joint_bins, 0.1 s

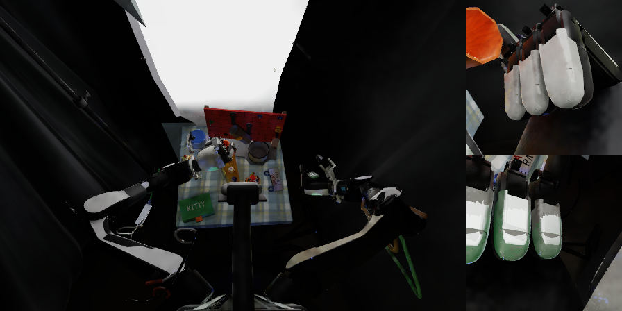R joints -77 -28 61 -58 58 -144, 419 -291 168, 92 -5 -39, 24 -72 65, 58, tips 48 120 71, 59 42 84, 27 85 -5, 45 78 -12, 57 81 -32. L joints 32 -56 60 41 -65 84, 458 50 233, 46 -61 -65, -14 -77 62, 40, tips 36 -106 74, 40 -43 81, 18 -76 6, 34 -76 -8, 48 -75 -21. Camera -30 3 1076, 47 2 -88, 1 -100 -1

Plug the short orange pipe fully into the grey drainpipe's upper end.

128 128 128 128 128 128 168 128 128 128 128 128 128 128 128 128 128 128 128 128 128 128 124 122 142 128 122 119 0 128 128 128 128 128 128 128 128 128 128 128 128 128 128 128
